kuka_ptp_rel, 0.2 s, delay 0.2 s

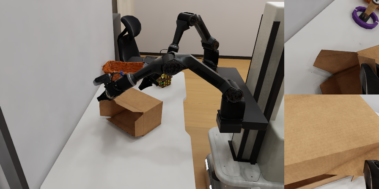R joints 41 130 -60 6 -36 -8, 406 23 144, 68 50 -53, 60 -80 1, 0. L joints 5 145 -111 -66 61 89, 545 175 176, 29 -77 -57, -82 -50 27, 3. Camera 276 1183 758, 9 -87 -49, -99 -11 0

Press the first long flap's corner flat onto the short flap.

R: PTP_REL {A1 0.13, A2 -0.03, A3 0.02, A4 0.18, A5 -0.02, A6 -0.10}
L: GRIP(0.0)
